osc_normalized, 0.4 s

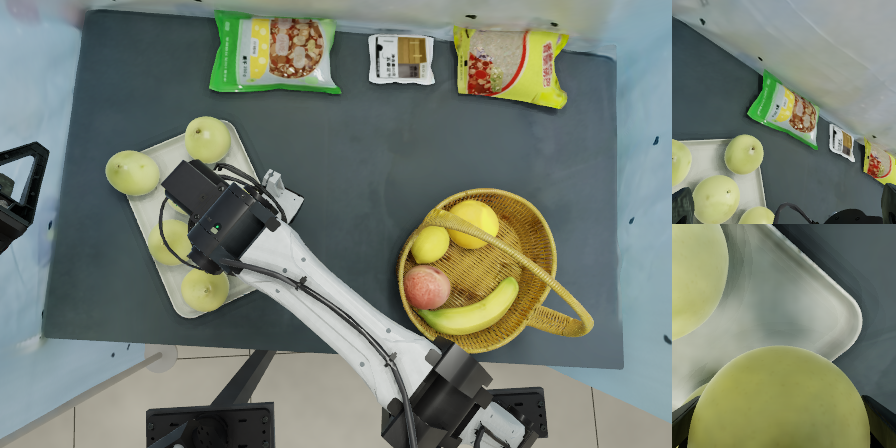R 285 132 86, -13 12 -98, -47 -88 -4, 74. L 368 316 332, 80 -27 -53, 13 -79 60, 92. Camera 268 24 711, 10 -3 -99, -5 -100 2

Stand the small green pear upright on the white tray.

[-0.001, 0.000, 0.000, 0.000, 0.000, 0.000, -0.39, 0.000, 0.000, 0.000, 0.000, 0.000, 0.000, -0.90]
